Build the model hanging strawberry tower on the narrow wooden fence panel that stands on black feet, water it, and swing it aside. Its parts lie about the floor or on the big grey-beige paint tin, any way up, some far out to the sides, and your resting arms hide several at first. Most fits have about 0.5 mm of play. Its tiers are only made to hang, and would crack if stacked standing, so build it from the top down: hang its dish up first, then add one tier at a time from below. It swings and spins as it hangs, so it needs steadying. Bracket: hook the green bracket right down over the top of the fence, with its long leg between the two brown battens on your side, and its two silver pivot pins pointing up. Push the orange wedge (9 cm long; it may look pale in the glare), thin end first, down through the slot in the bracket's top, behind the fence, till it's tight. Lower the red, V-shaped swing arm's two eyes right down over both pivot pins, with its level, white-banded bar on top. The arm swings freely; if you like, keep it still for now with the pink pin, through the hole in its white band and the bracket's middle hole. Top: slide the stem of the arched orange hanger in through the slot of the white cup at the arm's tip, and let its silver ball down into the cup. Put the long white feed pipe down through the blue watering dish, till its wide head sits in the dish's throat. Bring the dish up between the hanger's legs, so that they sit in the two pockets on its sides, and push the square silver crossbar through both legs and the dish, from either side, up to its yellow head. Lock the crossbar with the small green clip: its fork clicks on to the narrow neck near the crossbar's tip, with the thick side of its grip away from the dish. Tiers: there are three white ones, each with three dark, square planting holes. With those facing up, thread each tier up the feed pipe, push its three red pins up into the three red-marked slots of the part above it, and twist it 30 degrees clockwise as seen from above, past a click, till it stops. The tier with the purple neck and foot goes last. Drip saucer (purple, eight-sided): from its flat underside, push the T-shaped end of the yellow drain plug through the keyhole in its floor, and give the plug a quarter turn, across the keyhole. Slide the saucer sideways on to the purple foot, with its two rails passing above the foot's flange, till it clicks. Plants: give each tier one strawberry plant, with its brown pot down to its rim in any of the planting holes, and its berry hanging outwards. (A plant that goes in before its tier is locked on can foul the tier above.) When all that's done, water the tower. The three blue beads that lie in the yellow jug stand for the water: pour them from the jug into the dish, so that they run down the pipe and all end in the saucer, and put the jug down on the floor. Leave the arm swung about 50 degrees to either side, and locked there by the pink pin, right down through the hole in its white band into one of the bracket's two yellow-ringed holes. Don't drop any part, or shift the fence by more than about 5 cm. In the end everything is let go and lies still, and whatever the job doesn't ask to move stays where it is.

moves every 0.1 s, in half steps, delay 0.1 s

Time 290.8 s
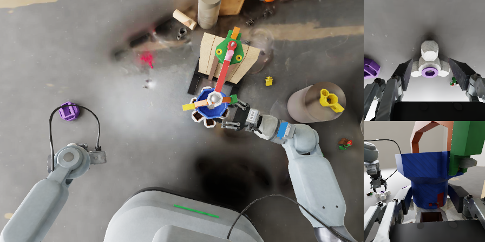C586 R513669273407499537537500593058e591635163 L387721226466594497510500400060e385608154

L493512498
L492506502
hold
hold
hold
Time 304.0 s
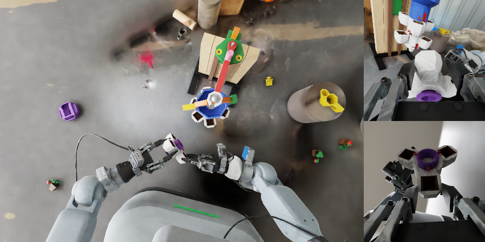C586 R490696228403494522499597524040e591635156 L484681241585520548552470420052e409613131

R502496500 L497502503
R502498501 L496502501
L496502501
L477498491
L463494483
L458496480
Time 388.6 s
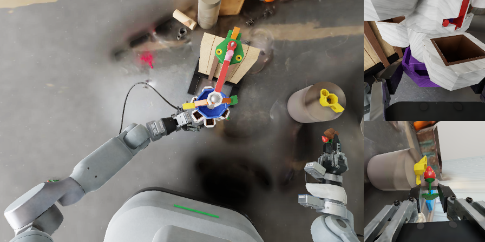C586 R617683248525528593516404525028e623592125 L516715274587535536538501407083e402630196

R477486506503484481490
R477488506504486483490
R490494502503492489490e495506495
R492496502502494491490e494506493
R492496502502494491490
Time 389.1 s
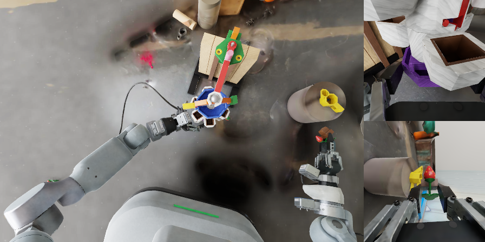C586 R611680249517523596501403523028e623592126 L516715274587535536538501407083e402630196

R490496502502494491490
R490496502502494491490
R490494502504494491490
R490494502504494491490
R494498501500494494490
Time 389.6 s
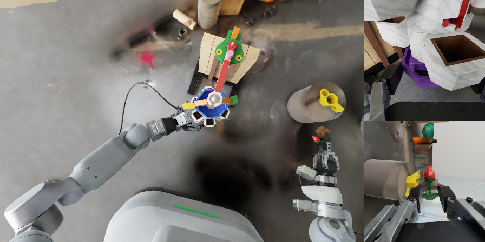C586 R608679250513520597493402521028e623593126 L516715274587535536538501407083e402630196

hold
Re497504495
Re494506493
R504500499
hold
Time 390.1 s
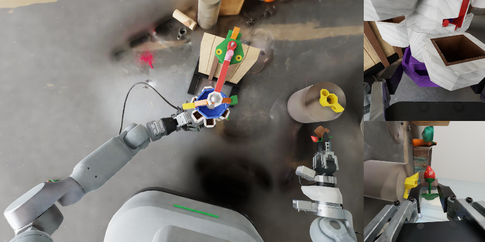C586 R607678250511519598489403520028e623593125 L516715274587535536538501407083e402630196

hold
R483494504505490486490
R463486507508480475490
R457486509510476473490
R457484509510476473490
R459486508509476471490
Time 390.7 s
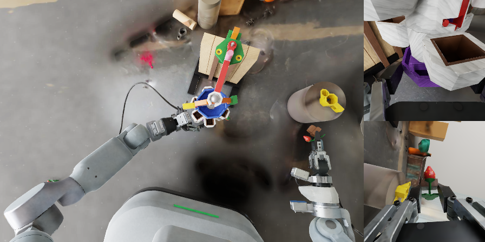C586 R599676251499512599472405512028e623594127 L516715274587535536538501407083e402630196

R457486509509476471490
R457488511510474473490e498506500
R457488511510474473490e496508499
R464488511510478473490
R461488510510476473490
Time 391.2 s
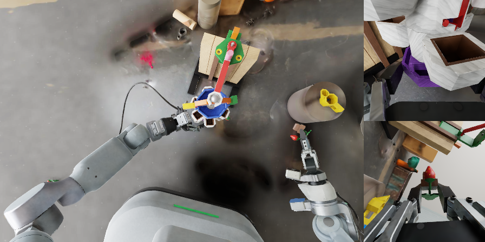C586 R586672253477506597448415494028e623595129 L516715274587535536538501407083e402630196

R459488510510474473490
R459490510510474473490e500508506
R458490513512474474490e495512505
R462490514512476474490
R460494512512476474490
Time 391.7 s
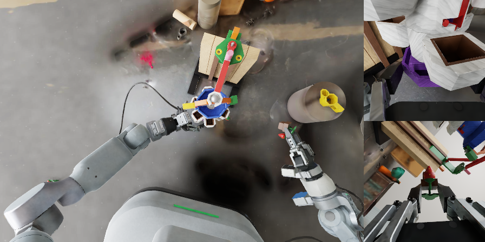C586 R573669255456506589433432471028e624595132 L516715274587535536538501407083e402630196

R458492513510474475490
R456494513510474475490
R458492513512474474490e501508512
R454492512510474475490e499510513
R454488516510474475490
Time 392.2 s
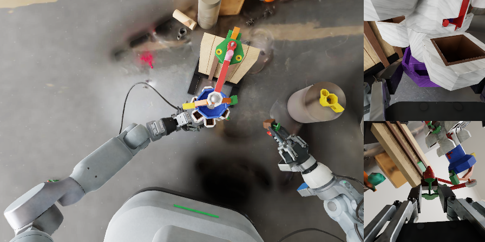C586 R561669257437511577429452449028e625596137 L516715274587535536538501407083e402630196

R455486520512474476490
R454490516512474476490
R452494514512472474490
R452492514512472474490
R453492516511474477490
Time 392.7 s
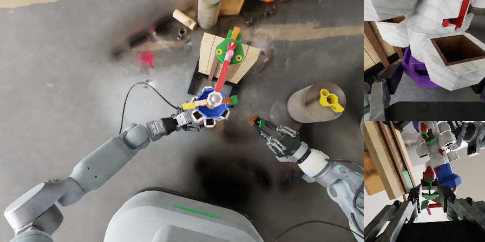C586 R549668259423522561436474428028e626598143 L516715274587535536538501407083e402630196

R450494515511472477490
R469492510507484488490
R476492512507486488490
R473502507506484484490
R469492514507484486490
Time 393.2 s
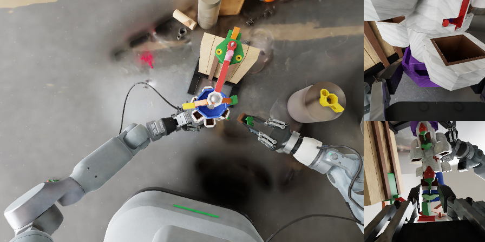C586 R541669261418531548446488417028e626601149 L516715274587535536538501407083e402630196

R479494507504490493490
R485494506505492495490
R486500503502490493490
R483496506502490493490
R484496508504492493490
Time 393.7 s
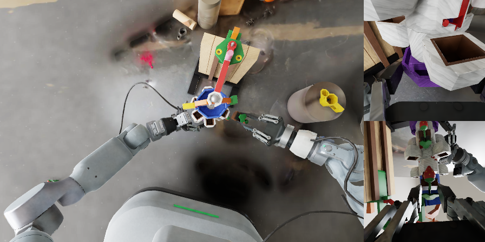C586 R536669263417537541455496411028e626603153 L516715274587535536538501407083e402630196

R485498506504492491490
R483498506504490491490
R489496505503494495490
R495496503
hold
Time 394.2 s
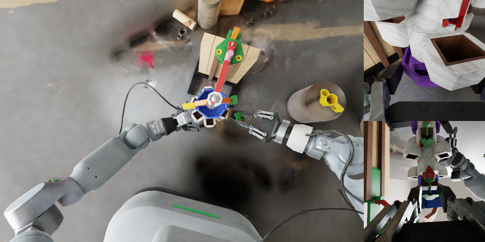C586 R533668264417542536461502408028e625604157 L516715274587535536538501407083e402630196

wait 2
R487500505
R474500511
R464500513500502500490
R468500512
R479498505
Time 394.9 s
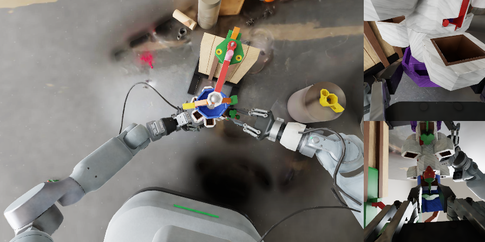C586 R528669266417542537460502409028e624606159 L516715274587535536538501407083e402630196

R490504502497500495490e506490515
R497512503495500487490e511484520
R495510503492500477490
R492508502488500470490
R490502502489498474490
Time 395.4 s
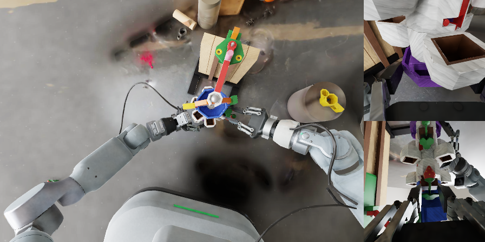C586 R526672267424554535459501409028e624605164 L516715274587535536538501407083e402630196

R490504502493498481490e506486538
R492510502498500490490e507484527
R496512499
R497508497
R500504498
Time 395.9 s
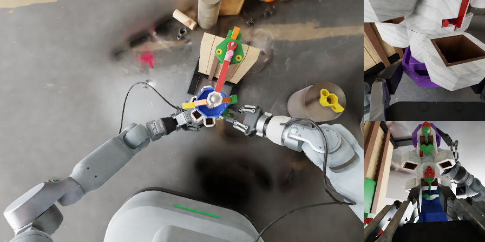C586 R525674267431564532459502409028e625603169 L515715274587535536538501407083e402630196

R500504498
R500504498
R500504498
R500504498
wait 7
R500502498
R498500500
R498500500500500500514 L500500500498500500518
R498500500500500500514e503492505 L500500500498500500518
R498500500500500500512e503492505 L500500500500498502516
R502500501 L496496509502498501506
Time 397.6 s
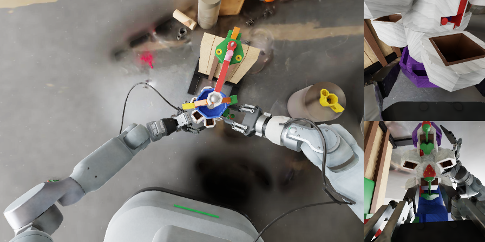C586 R524674267431564532459502409036e626603170 L516715273587536535537500407095e402630196

L496496507
L496496509
L495498512
L495496512
R523482492 L469488502
R541466481 L446478491
R546454480 L432474486
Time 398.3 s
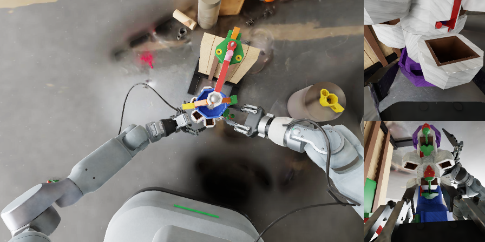C586 R528672266431565532459502409040e627600169 L513714272587536535537501407100e400629195

R540452477 L438468485501498498500
R523470486 L437472481499494502460
R505488495 L432478476494490510460
R495498495 L445478477492492510460
R495498495e503490505 L447474478494494508472
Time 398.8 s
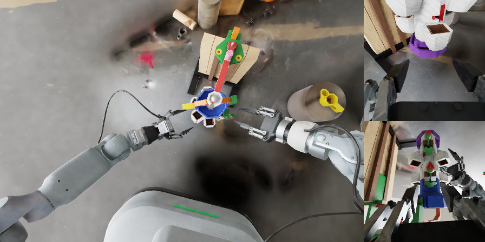C586 R535665264431565533459503409040e631592164 L497709265584541537540499409066e386618190

R495498497e503490505 L441476480496494507484
L436482477496494509493
L438482475496494507500
L436480475496494507500e463444483
L436484475496494507500e467444484
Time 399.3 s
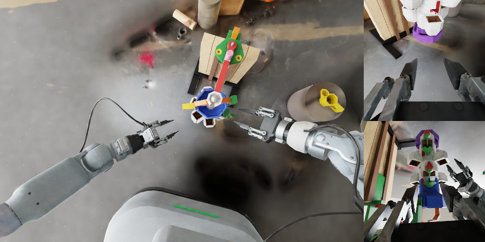C586 R535665263431565532459502409040e632591164 L482705257579549538544497410045e376604186

L436484477498494507500
L436486475498494507500
L438486477496494507500
L438486475496496507500
L436486475498496507500
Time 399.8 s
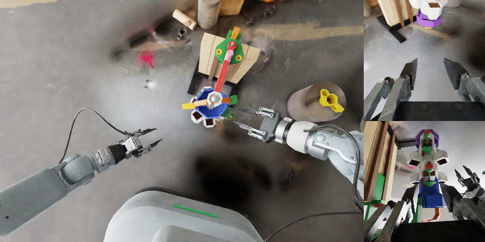C586 R534665263431564532459502409040e632591164 L466703249574555538548496413045e368589186

L436490475498494507500
L437492473495494505500
L435492473495496505500
L436492477498496507500
Re503490505 L436494475498496507500
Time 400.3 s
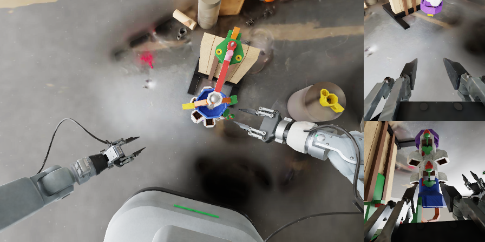C586 R534665263431564532459502409040e632591164 L450701241569561539552495415045e364574191

Re503490505 L435494473496496507500
L435496473496496507500
L435498473496496507500
L432500470496494507500
L431500472496496509500
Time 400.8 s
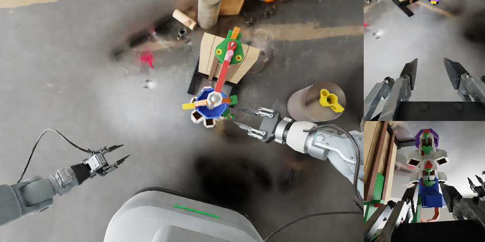C586 R534665263431564532460502409040e632590165 L435700234565566539555495417045e363563200

L433502472496496509500
L431502474496496507500
L431502472496496507500
L430502475496496509500
L430504475496496509500
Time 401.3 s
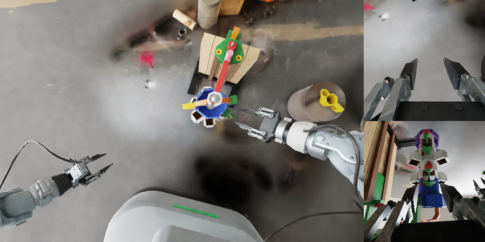C586 R534665263431564532459502409040e632590165 L419700225559571538558495419045e364557207

L432504476498496507500
L430504477498494507500
L431504481495494512500
L457500492500498502500
L460500496499498504500e495492481
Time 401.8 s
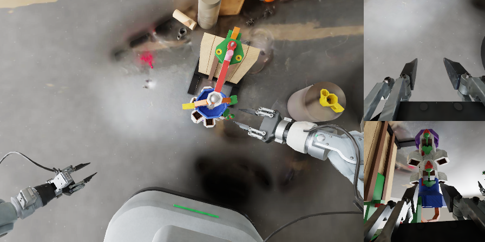C586 R534665263431564532459502409040e632590165 L403701217552578535561494421045e365554208

L472500505
L482498509506498499500
L469500500503498503500e494496477
L468500498504496499500e494496470
L450504490502496501500e491496455
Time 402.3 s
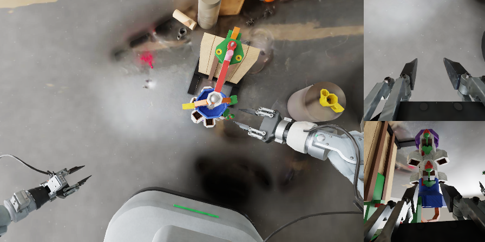C586 R534665263431564532459502409040e632590165 L399702214551579535562494422045e364553205

L439506489502494501500
L422510477501492504500e486502406
L414514470500492506500e490506404
L416518470500492506500e492512413
L422520470498492507500e495516433
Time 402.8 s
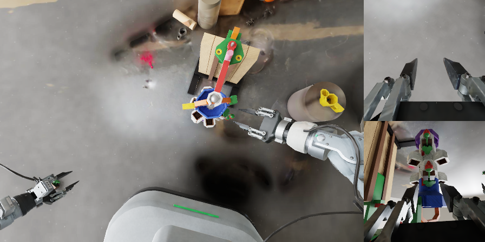C586 R534665263431564532459502409040e632590165 L386702209548581534564495423045e362552194

L425516480498492509500
L430514485500494508500
L431514481498494509500e502514435
L428516477498494509500e504514420
L428514485501492510500
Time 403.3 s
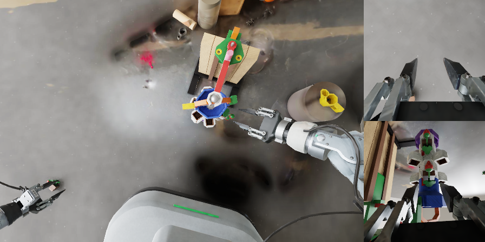C586 R534665263431564532459502409040e632590165 L369707198542585532568494427045e362556179

Re503492505 L427518488499494511500
Re503490505 L429520481496494509500e511530437
L429520479498494509500e516536426
L429522487501492510500
L429526489499492511500
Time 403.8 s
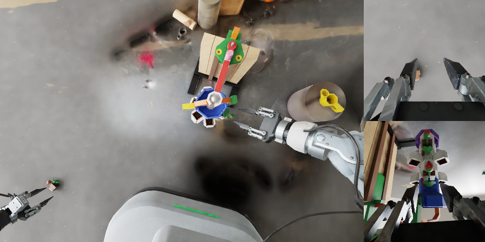C586 R534665263431564532460502409040e633589166 L353712190535589530571496429045e365563164

L438526485496494509500e518546456
L456518489498494507500e519536452
L463516507504492507500
L469520508502496508500
L475522498500496506500
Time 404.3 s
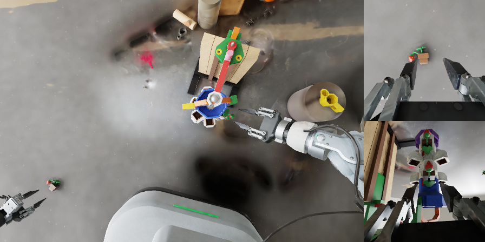C586 R534665263431564532459502409040e633589166 L343718187529592528573498432045e368571157

L479518497499496504500e513528480
L481514499499496504500e513526478
L481510507501494506500
L484510508501496504500
L485510504
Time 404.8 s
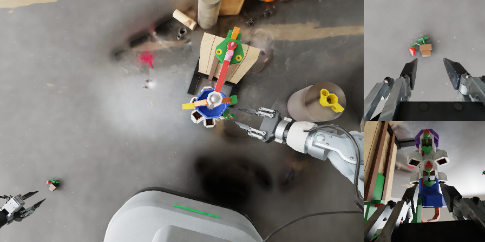C586 R534665263431564532459502409040e633589166 L339722185525593526574499433045e370577155

L485510500501496504500
L486508502
L493504504e509512487
L495502505e507510488
L494500508
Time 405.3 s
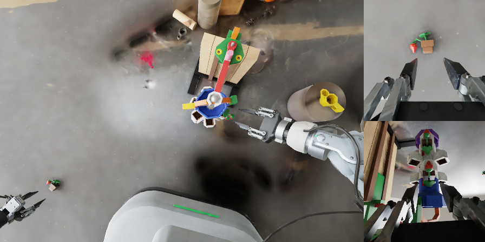C586 R534665263431564532459502409040e633589166 L337724184524594525575499434045e371579154

L494498508
L494498508
L496498507
L496498507
L496498507
L496500507
L496500507
L498500507
L497498505
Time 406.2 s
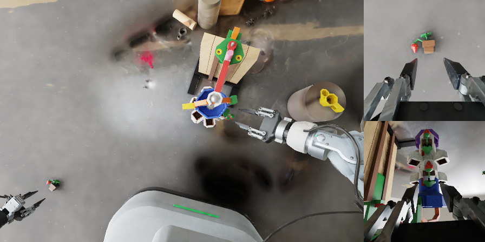C586 R534665263431564532459502409040e633589166 L337724184523594526575500434045e371580154

L497498505
L497500503
L497500505
L497500505
L497500503
L497500503
L497500503
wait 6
L506516507500496500491
L511534510500494500491
L517542510500494500493
L512538507500494500500
L507526504
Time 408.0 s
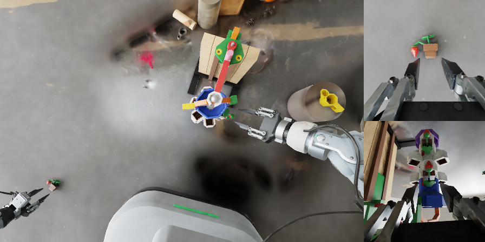C586 R534665263431564532459502409040e633589166 L339730187522594528578500437036e373585154

L505522503e513526493
L503520503e515526492
L502516508
L500514506
L503514503
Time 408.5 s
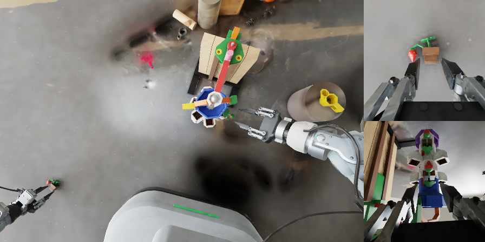C586 R534665263431564532459502409040e633589166 L340735188522593528579500438036e375592153

L504516501
L504514501
L502510500
L501506498
L501504498
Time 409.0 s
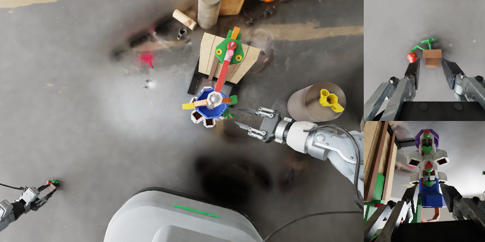C586 R534665263431564532459502409040e633589166 L341738189522593528579500438036e376595155

L503504497500500500464
L501502498500500500464
L501500498500500500475
L501500498500500500479
L501500498500500500479
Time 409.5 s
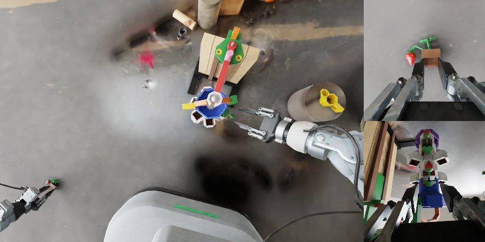C586 R534665263431564532459502409040e633589166 L341738189521593529579501439021e377595155

L501500498498500500479
hold
hold
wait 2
R499500496493506504500 L504472501
R499500494484512510500 L505442503
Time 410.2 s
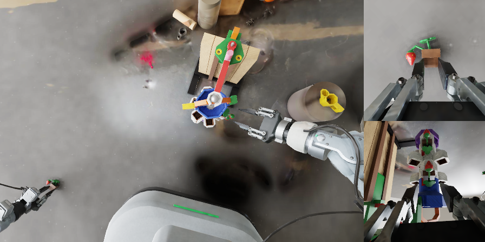C586 R534665263431564532459501409040e633589166 L341738189521594528579501439021e376593154

R498500492482514511500 L506424509
R501502498489510505500 L508450508
R501502496489508505500 L520456515
R498498492484512510500 L527448526e493442481
R499500490480514511500 L534438535e494432483
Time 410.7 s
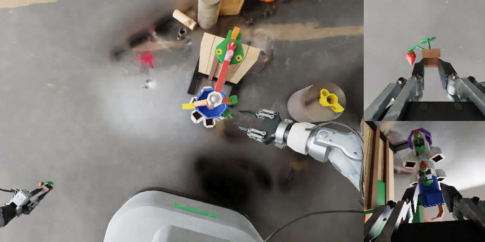C586 R533664262429563531450486414040e633589165 L342724190520594527579500439021e372578150

R502504493487508505500 L526458528
R503502495489508505500 L529462526
R498500492484512508500 L533452533
R499502488480514509500 L540444541
R500502492487508507500 L530462529
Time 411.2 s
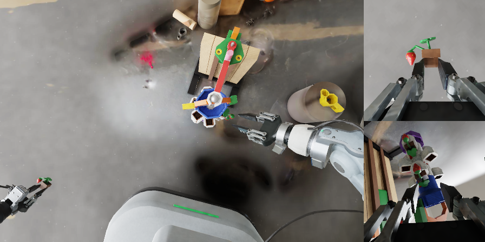C586 R533664260427562529444470423040e633590164 L349712197520594527579501439021e371564147

R499502490487508507500 L532464527
R497502486482510509500 L537456532
R496502485480512509500 L546448542
R498502492487508505500 L534466528
R499504488487506505500 L534466528
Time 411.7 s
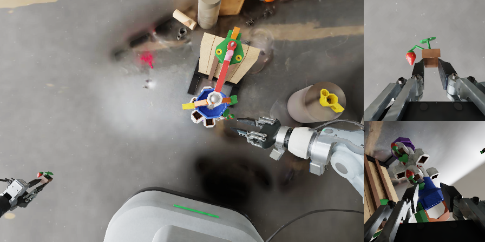C586 R532664257425560527441456433040e632590163 L357702204521594527579500439021e371555146

R496500485484510510500e504488501 L539460531
R496502483480512511500e506486499 L550452541
R499504488487506505500 L536468528
R497502488487506505500 L536468528
R496502485482510509500 L541462533
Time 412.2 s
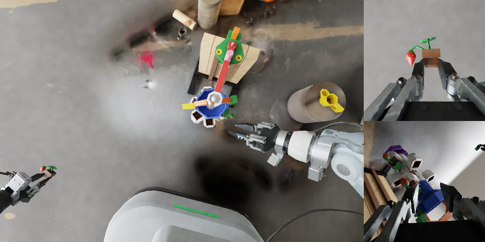C586 R531664253422558525440443443040e633589162 L366694211521594528579500438021e373548144

R495504479480510509500 L554456542e503466503
R497504486487506505500 L538470527e501476506
R494502483482510509500e505486503 L541472523504506501490
R489500474472516513500e506482500 L547468529509510502490
R496506476481508507500 L539476525506508500490
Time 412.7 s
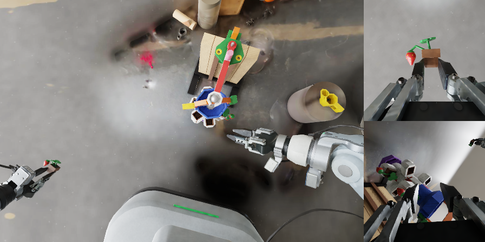C586 R529664249419554523441429462040e633588161 L376685219521593529578502437021e374542144

R490502476482506509500 L537476524506508500490
R487500472472512513500 L544470528509510504490
R487508466467516515500 L560466534511514503490
R485508465467516515500 L565468535511516503490e501480506
R484508463467516515500e505488503 L564470533513518503490e500480508
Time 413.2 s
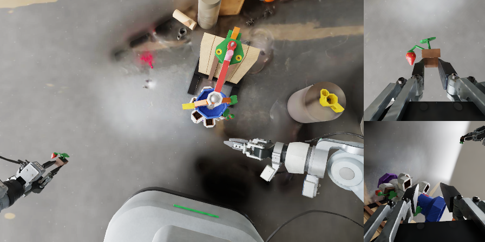C586 R526664244416550520446417483040e634587160 L386679225521592533572508431021e376540142

R483508465467514515500e505486505 L567472528513520503490
R484508469467514515500 L567472528516520504490
R484508471467514515500 L568474530516520504490
R491510480480508509500 L546484517509512502490
R489510482483506506500 L540490512509510502490e495492512
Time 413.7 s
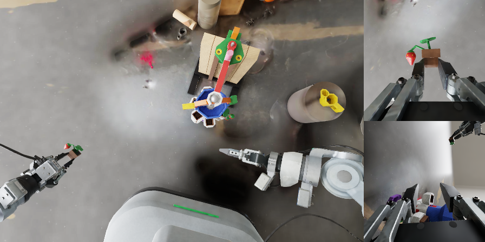C586 R522665236412544518459410517040e634585160 L401672232523588541559521422021e376537142

R488506485480508509500 L541490514509512504490e494492516
R487508481478508510500e501496510 L551490512509514502490
R493508487487506505500e503492514 L529494507506508500490
R496506493490504502500 L522496505504506499490
R495502495491504504500 L522496507506508500490
